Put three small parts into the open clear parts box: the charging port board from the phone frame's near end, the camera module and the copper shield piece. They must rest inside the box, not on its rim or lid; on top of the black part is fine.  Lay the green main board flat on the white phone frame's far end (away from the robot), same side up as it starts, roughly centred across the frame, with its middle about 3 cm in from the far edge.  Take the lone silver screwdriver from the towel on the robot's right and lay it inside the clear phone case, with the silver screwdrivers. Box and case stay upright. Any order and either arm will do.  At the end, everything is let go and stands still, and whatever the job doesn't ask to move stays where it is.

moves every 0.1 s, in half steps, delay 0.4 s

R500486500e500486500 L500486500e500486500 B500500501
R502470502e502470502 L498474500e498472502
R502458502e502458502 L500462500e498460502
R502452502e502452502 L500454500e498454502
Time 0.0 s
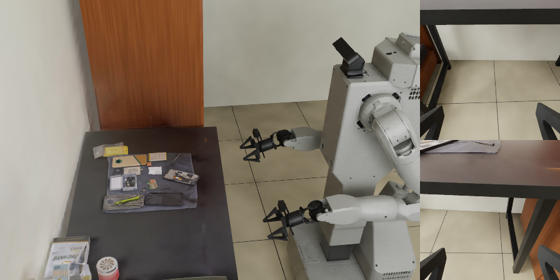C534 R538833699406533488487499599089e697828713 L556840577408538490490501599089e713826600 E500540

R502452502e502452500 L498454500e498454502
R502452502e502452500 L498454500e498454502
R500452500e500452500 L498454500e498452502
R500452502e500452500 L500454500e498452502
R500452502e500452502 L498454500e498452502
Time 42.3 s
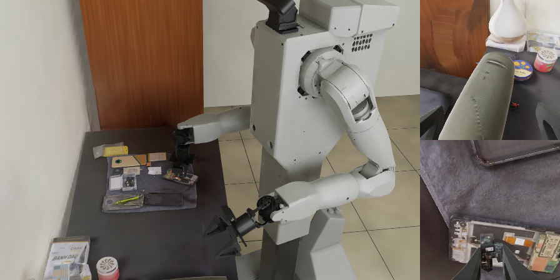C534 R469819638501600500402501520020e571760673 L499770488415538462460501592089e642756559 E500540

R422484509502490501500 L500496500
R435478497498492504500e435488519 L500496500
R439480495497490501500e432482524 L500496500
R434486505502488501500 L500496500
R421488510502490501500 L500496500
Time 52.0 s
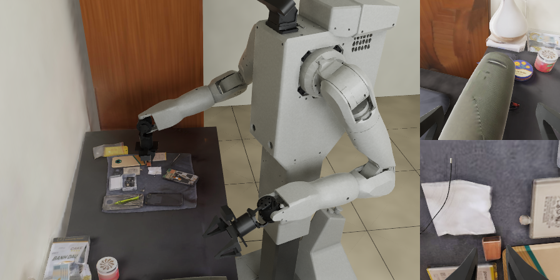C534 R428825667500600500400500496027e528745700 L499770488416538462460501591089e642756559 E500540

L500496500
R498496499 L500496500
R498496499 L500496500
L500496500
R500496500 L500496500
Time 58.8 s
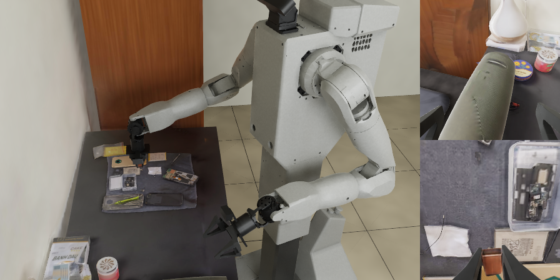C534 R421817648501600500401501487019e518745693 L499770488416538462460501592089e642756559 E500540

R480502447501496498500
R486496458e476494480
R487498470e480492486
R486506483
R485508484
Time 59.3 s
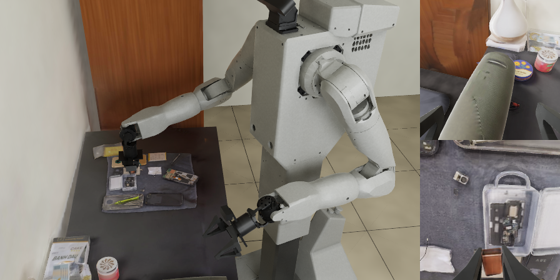C534 R414816636501600501401501485019e510746685 L499770488416538462460501591089e642756559 E500540

R490506482500500500500
R494502480
R498504490
R498508499
R501510503
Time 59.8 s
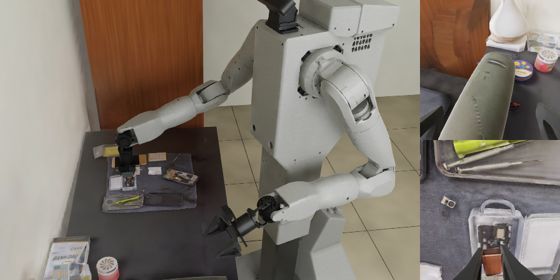C534 R412819630501600501401501483019e506747680 L499770488416538462460501591089e642756559 E500540

R500510500
R501510498
R502504496
Re496492505
R500494500e495490506
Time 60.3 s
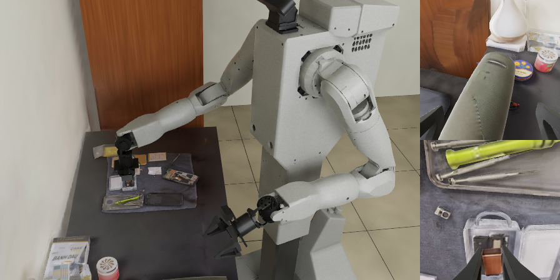C534 R411821628501600500401501483019e506747678 L499770488416538462460501591089e642756559 E500540

R499492502
R497492503
R497492503
R500494500
R500494500
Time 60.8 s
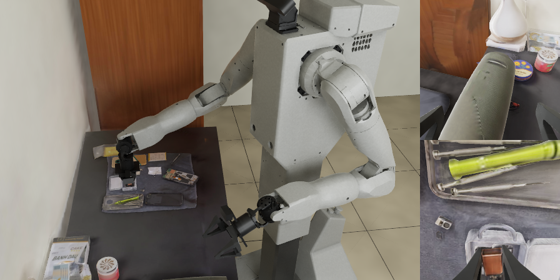C534 R412824627501600500402501482019e505747677 L499770488416538462460501591089e642756559 E500540

R502496501
R500496500
hold
R500496500
R500496500
R500496500
R501496498
R500496500
R500496500
R499502502
R498508505
R498514504
R499516502
R498510499
R500506496
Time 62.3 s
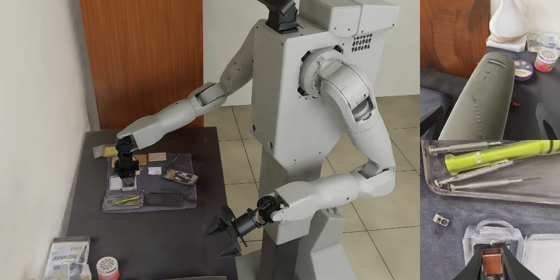C534 R411824628501600501402501483019e505747677 L499770488416538462460501591089e642756559 E500540

R500500496499498502514
R499498497499498502507
hold
hold
hold
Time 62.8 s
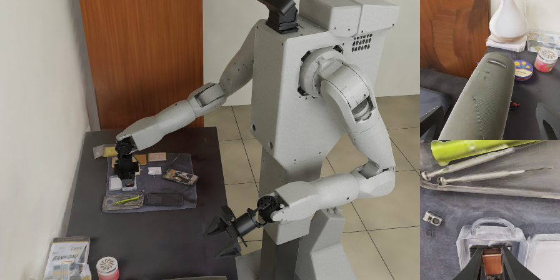C534 R411826629501600501401501484021e505747676 L499770488416538462460501591089e642756559 E500540

hold
R501496498
R501480498500498500500
R500462500
R502458501500482500500
R504464506500468500500
R510470507501462498500
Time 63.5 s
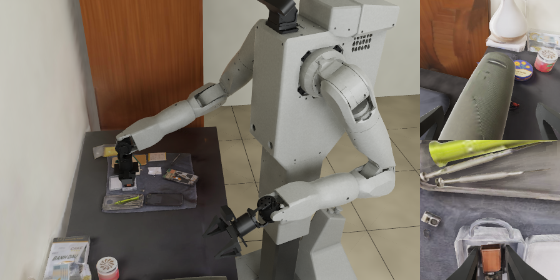C534 R410826629500600501401500483026e505747677 L499770488416538462460501591089e642756559 E500540

R514476502503462499500
R519478497502462501500
R521480498500462500500
R526486501501462498500
R526490501503464499500
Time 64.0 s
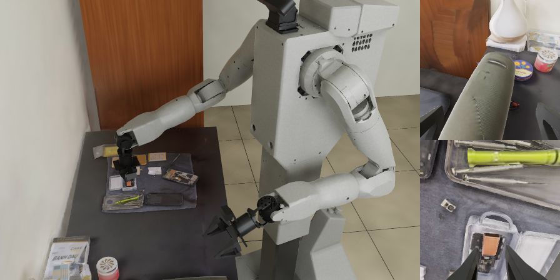C534 R412819627500600500408500461026e504745681 L499770488416538462460501591089e642756559 E500540

R527494499502462501500
R528496497500462500500
R526500501502462501500
R523502502502462501500
R520504500502462501500
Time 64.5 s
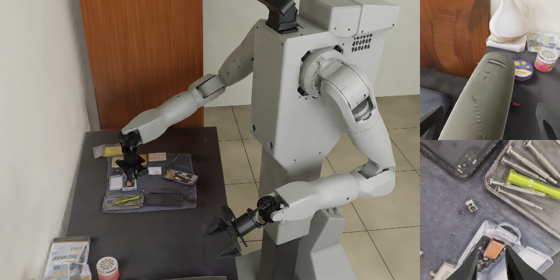C534 R418816625500600500426500433026e504742687 L499770488416538462460501591089e642756559 E500540

R517508501502464501500
R510514502502476501500
R505518502502488501500
R504518502500494500500
R503516503500494500500
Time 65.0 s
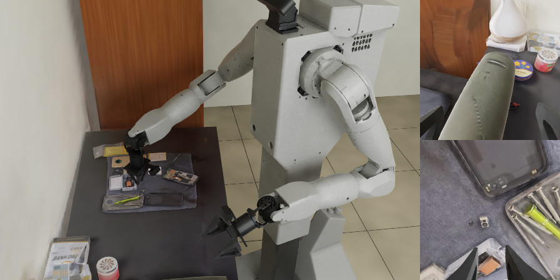C534 R424818623500600500453500412026e505739692 L499770488416538462460501591089e642756559 E500540

R501512503
R501512503
R500512500
R500512500
R500508500
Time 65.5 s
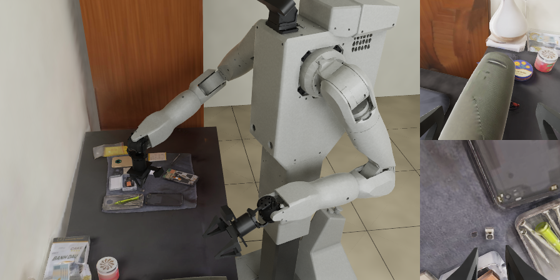C534 R426822624500600500463500407026e505739692 L499770488416538462460501591089e642756559 E500540

hold
hold
R497496501
R497496501
R497496501
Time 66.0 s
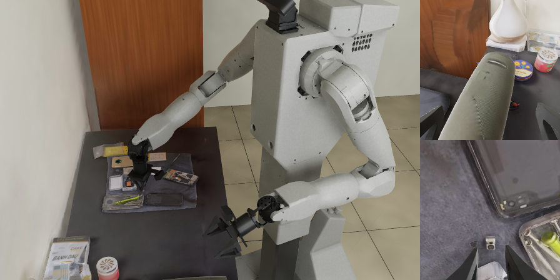C534 R427826624500600500463500407026e505740691 L499770488416538462460501591089e642756559 E500540

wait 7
R500496500
R503502499
R504510500
R504512500
R504512500
R502508501
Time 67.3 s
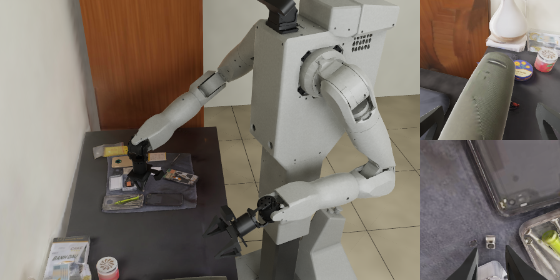C534 R426826624500600500463500407026e505740691 L499770488416538462460501591089e642756559 E500540

R502504501
R500502500
R500502500
R500500500500502500495
R503498499500502500495
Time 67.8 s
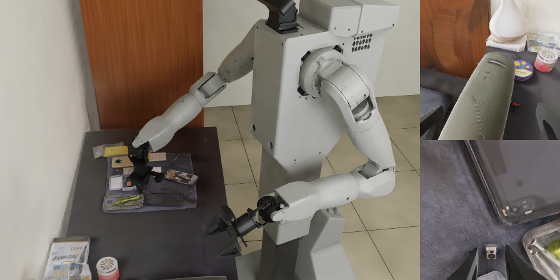C534 R427829624500600500463500407026e505741690 L499770488416538462460501591089e642756559 E500540

R503498499500500500492
R501498498500500500492
R501498498500500500492
R503498499500500500494
R502498496500500500495
